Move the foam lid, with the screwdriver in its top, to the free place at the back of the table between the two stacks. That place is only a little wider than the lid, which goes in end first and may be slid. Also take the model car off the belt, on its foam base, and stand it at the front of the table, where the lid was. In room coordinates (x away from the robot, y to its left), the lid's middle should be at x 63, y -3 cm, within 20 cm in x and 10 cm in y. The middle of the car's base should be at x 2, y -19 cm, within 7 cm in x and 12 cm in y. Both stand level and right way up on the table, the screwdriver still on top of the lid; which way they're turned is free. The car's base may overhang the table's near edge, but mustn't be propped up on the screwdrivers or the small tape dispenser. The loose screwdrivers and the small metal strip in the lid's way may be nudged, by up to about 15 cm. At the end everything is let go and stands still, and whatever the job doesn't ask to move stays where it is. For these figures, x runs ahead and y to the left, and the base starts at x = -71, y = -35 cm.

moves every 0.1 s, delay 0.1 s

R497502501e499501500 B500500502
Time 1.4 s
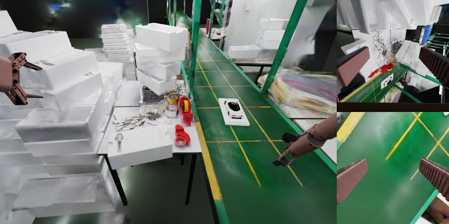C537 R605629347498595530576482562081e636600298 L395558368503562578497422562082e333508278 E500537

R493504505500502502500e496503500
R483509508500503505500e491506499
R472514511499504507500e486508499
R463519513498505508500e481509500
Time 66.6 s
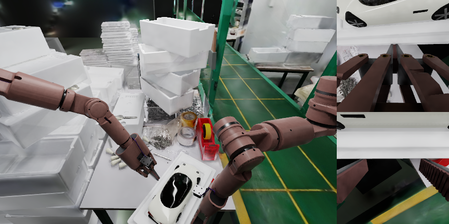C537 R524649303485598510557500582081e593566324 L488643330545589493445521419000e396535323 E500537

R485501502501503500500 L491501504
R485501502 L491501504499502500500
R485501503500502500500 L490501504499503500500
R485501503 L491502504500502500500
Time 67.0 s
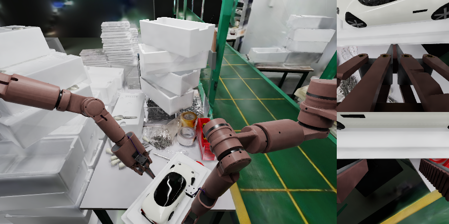C537 R518650304486598511560500580081e588567322 L483644332544589491442521422000e392538323 E500537

R485501502500502501500 L491502504500502500500
R489501502 L494500502
R489501502501502500500 L494500502499502499500
R487501503501502500500 L492501504
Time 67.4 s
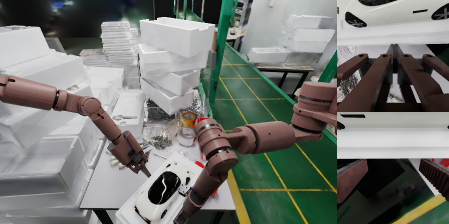C537 R513651305486598511563500577081e584568321 L479645334544589490439521424000e389539323 E500537

R485501502500502501500 L491502504499502500500
R485501502500502501500 L491502503
R485502502500502500500 L492501503500502499500
R486502503500502500500 L491501503500503499500
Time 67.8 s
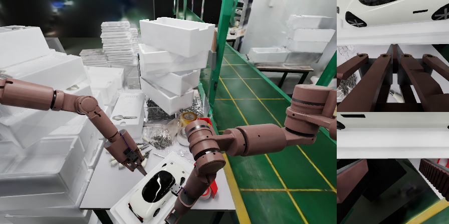C537 R507652305486598512567500575081e579569319 L475646336544589488436522426000e385542323 E500537

R485501503501502500500 L491502504499502500500
R489500502 L494501502
R490501501500501501500 L494501501499501500500
R487503503500501501500 L492502503500502500500
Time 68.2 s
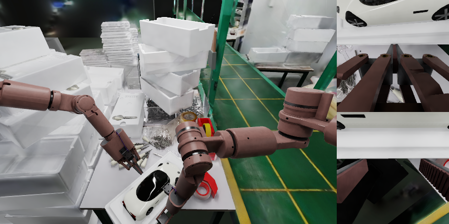C537 R502653306487598512569500572081e573569317 L471647338543589487434521428000e383544323 E500537

R486503503500502500500 L492503503500502500500
R486503502 L491503503499503500500
R486503502501502500500 L491504503
R486503502 L492504503499502499500
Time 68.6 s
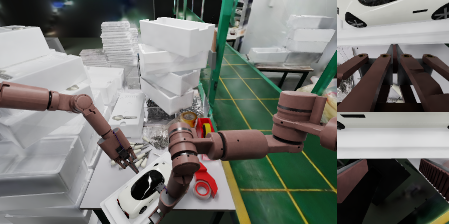C537 R496655307487598513572500570081e569570314 L466649340542589485431521431000e381545323 E500537

R485503502500502501500 L491503502
R490501502 L494502501499501500500
R493505502 L497505501
R492510503500500500500 L497509501500501500500
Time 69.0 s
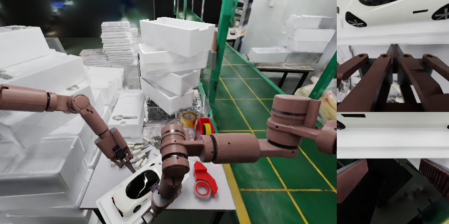C537 R492657308487598513574501567081e565571311 L463651342542589484429521433000e379548323 E500537

R492510502 L496510501
R492510502501501500500 L495511501499501500500
R492511502 L495511501
R492510502 L496511501499501500500
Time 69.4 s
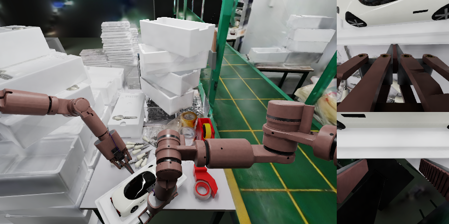C537 R488662309487598514576500565081e562573309 L460656344542589483428521434000e379551323 E500537

R493510503500500500500 L496511501
R495507501 L498507499
R497507500 L499508498
R497511501 L499511498
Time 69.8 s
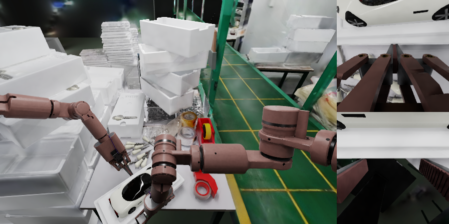C537 R486666309487598514576501564081e560575306 L458660344541589483427521435000e380554323 E500537

R498509501 L500509497
R499507501 L501507498
R499508501 L501507498
R501507498 L498506500
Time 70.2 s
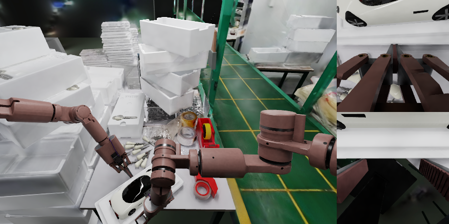C537 R485670309487598514576501564081e559577305 L458664344541589483427521435000e380557323 E500537

R504505495 L495504501
R505503494 L494503502
R506502494 L493503504
R506492494 L494493506
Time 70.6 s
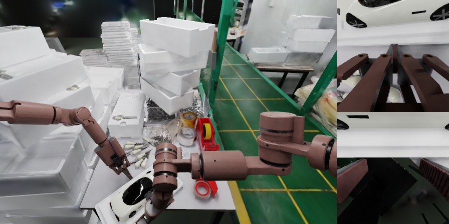C537 R486671308486598515576501566081e561578305 L457666344542589481427521435000e380559322 E500537

R505482494 L495482506
R504478496 L496478506
R504477497 L496477505
R502487499 L498486503
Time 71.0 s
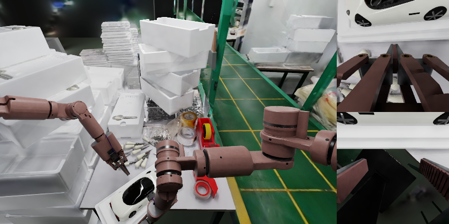C537 R488665305486598515575500566081e562576308 L455659346542589480427520435000e378556322 E500537

R500497500 L500496502
hold
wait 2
R502483497 L497484503500501500540
R505467494 L494467506500501500540
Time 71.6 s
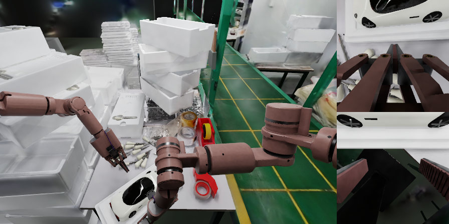C537 R489661305486598515575501566081e562573309 L454656346542589480426520435004e377553322 E500537

R505462495 L495461509501500499540
R505462495 L495462509501500499540
R505463494 L494462508500500500539
R505463494 L494462508500499500526
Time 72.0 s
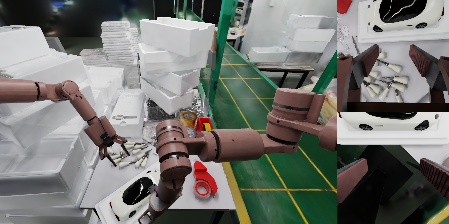C537 R492645302487598515575500566081e563566311 L451640349542588479426520436063e374545321 E500537

R502479497 L498478506501499500510
R500495500 L500494503
hold
hold
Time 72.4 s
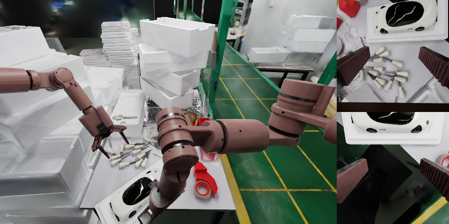C537 R492638301486598515575501566081e563562312 L451632351543588481427521435081e374540320 E500537

hold
hold
hold
hold
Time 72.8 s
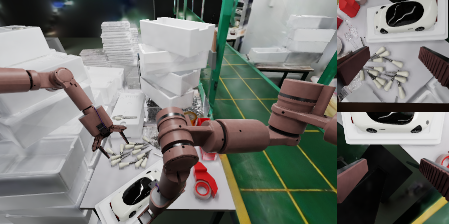C537 R492638301486598515575501566081e563562312 L451632351543588481427521435081e374540320 E500537

hold
hold
hold
hold
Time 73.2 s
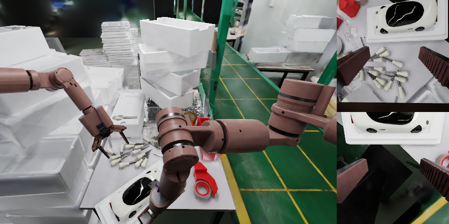C537 R492638301486598515575501566081e563562312 L451632351543588481427521435081e374540320 E500537

hold
hold
hold
hold
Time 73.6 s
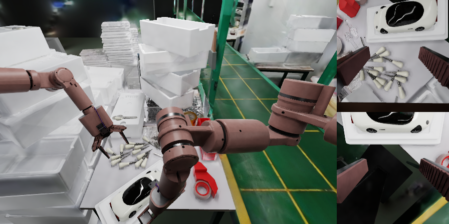C537 R492638301486598515575501566081e563562312 L451632351543588481427521435081e374540320 E500537

done
